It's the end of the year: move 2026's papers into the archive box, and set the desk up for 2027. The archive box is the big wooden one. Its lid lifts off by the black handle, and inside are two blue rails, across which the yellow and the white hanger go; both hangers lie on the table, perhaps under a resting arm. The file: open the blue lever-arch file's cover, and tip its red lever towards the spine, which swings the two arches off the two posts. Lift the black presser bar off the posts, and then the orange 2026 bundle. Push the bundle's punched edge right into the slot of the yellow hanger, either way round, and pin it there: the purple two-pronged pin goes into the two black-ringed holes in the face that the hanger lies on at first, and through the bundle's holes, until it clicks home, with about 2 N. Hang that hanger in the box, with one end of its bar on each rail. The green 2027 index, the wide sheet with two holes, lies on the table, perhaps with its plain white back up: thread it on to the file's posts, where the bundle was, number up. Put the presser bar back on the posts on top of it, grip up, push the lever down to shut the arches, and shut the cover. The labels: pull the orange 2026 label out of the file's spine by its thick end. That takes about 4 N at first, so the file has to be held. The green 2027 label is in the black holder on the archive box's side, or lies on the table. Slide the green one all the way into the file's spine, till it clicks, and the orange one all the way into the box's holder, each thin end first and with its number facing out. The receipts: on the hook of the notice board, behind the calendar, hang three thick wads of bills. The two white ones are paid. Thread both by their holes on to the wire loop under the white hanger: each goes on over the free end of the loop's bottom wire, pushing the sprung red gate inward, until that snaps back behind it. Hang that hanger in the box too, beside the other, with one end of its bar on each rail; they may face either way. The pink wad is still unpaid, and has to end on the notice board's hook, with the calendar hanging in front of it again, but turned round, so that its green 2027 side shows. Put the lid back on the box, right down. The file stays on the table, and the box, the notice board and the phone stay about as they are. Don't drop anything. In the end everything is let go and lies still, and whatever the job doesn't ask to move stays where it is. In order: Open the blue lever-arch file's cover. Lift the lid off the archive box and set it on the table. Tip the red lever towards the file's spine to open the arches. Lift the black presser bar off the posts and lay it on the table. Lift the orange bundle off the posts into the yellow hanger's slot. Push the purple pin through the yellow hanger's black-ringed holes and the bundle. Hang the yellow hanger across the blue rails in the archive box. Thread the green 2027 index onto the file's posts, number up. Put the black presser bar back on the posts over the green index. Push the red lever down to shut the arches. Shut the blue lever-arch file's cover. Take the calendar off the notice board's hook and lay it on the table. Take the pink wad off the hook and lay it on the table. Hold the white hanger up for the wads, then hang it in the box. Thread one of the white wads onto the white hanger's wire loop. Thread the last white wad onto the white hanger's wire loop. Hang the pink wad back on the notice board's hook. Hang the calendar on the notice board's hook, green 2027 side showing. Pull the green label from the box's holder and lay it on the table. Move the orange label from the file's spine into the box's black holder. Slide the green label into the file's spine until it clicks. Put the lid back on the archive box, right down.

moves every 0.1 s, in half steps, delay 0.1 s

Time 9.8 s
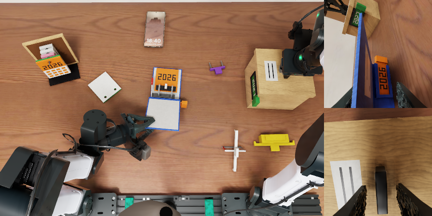C570 R593684345502597524600500494034 L493698307587533535486587453036

L491548492506498511500
L494542499511500510500
L492542497502498511500
L491538492494498509500
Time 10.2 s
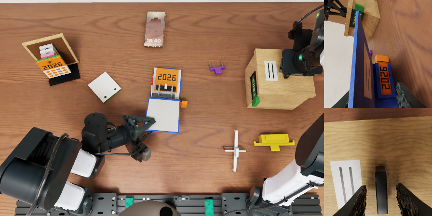C570 R593684345502597524600500494034 L493700308588531537484591462036

L491532492492496509500
L491530492493496507500
L491528492493496507500
L489530490490496509500
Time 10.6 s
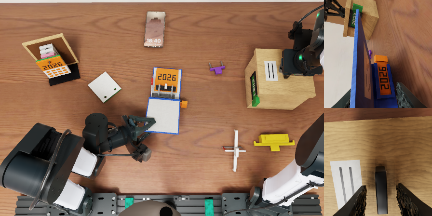C570 R593684345502597524600500494034 L493701308587531537483591463036

L491524492493496507500
L495514495497498504500
L496508499
hold
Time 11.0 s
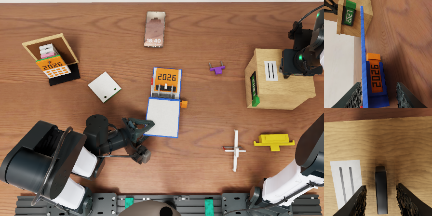C570 R593684345502597524600500494034 L492704307586535537481589460036

hold
hold
hold
R500498500500500500466 L486494502
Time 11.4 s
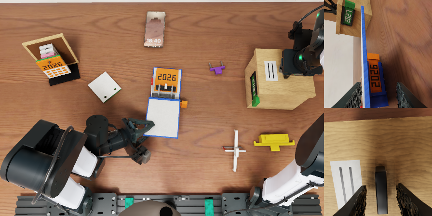C570 R593684345502597524600500494034 L492704307586535537481589460036

R502498500500500500466 L473488502498500498500
R500498502502500500489 L466478507503502494500
R502498502502500500489 L470470511509506493500
R500500500500500500489 L476474508509508493500
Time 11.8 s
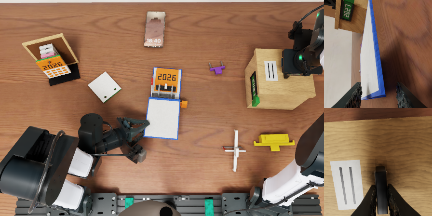C570 R593684345502597524600500494012 L487705308585537539481588457036

R500500500 L490472509511508494500
R502496500 L493476507511508496500
R502496500 L491482507507506497500
R504494501 L487482508509504497500
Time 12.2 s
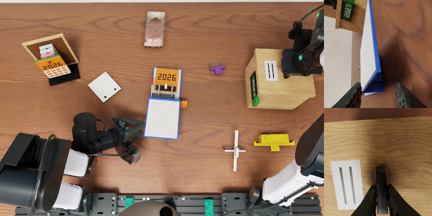C570 R593684345502597524600500494012 L484704307585537537481588457036

R504492501 L488480510509504497500
R504490501 L486482510509504497500
R506490501 L488482510509504497500
R506488501 L494480511509504497500
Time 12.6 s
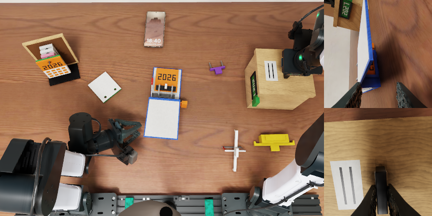C570 R593684345502597524600500494012 L481705306585538537480587455036

R504490501 L500478512509504495500
R506490501 L502476514511502496500
R506488501 L499478516509502495500
R506488501 L500480514507502497500
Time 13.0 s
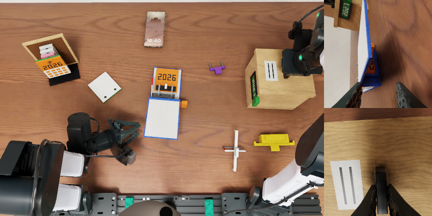C570 R593684345502597524600500494012 L481705306585538537480588457036

R506490503 L500482512507502497500
R504492503 L502482512507502497500
R503494505 L501488508
R504496503 L501492506
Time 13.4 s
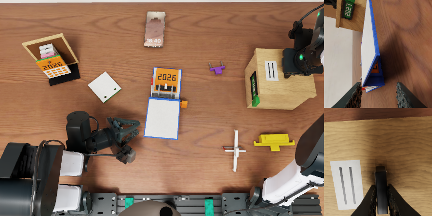C570 R593683345502597524600500494012 L481703307585536537481589459036

hold
hold
hold
L486498502
L471496503
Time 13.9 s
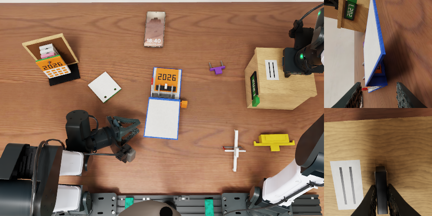C570 R594683345502597524600499495012 L481703308586536537481589459036

L484480514494488499494
L503462521488478498494
L512464526476466496500
L511474534464456496500
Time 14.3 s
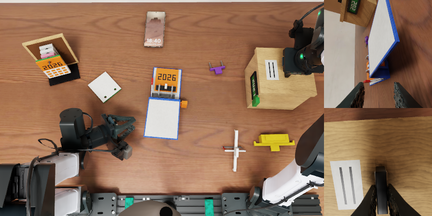C570 R594683345502597524600499495012 L479698310584536542484588455031

L506488539460448495500
L503494543460446495500
L501500545462444496500
L499502544462444496500
